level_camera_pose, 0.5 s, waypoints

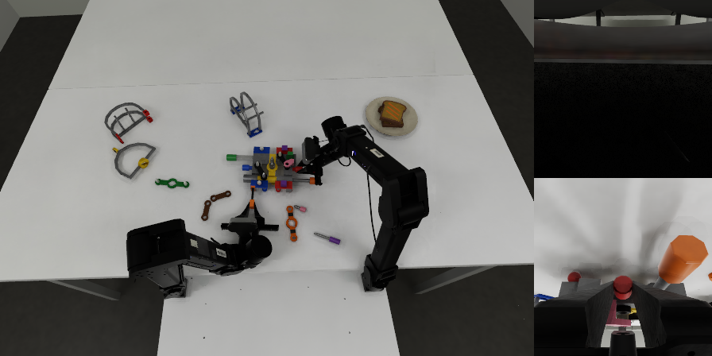R 92 873 520, -64 77 3, -4 1 -100, 20. L -67 877 389, 5 16 99, -100 1 4, 14. Camera 908, -2 87 49, 100 2 0
R523718380436577503496501400020 L483719347505516599400501504014

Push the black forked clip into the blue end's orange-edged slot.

R523718380436577503496500400000 L483719348505516599400500505000
